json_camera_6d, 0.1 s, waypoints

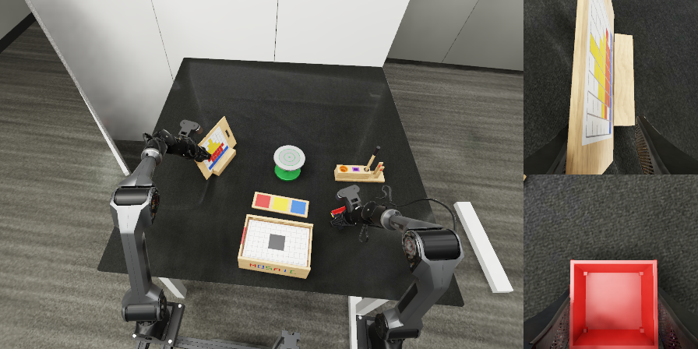R 293 154 1088, -18 17 97, 92 -30 23, 58. L -219 -78 1113, 41 10 90, 86 29 -42, 39. Camera 999, 2 -57 -82
{"right": {"position": [0.293, 0.154, 1.088], "rotation": [-0.334, -0.937, 0.105, 0.925, -0.304, 0.228], "gripper": 0.058}, "left": {"position": [-0.219, -0.078, 1.113], "rotation": [0.300, -0.953, -0.036, 0.859, 0.287, -0.424], "gripper": 0.039}}

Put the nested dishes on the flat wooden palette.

{"right": {"position": [0.294, 0.153, 1.086], "rotation": [-0.349, -0.931, 0.104, 0.919, -0.319, 0.232], "gripper": 0.018}, "left": {"position": [-0.230, -0.079, 1.091], "rotation": [0.300, -0.954, -0.029, 0.856, 0.282, -0.432], "gripper": 0.040}}
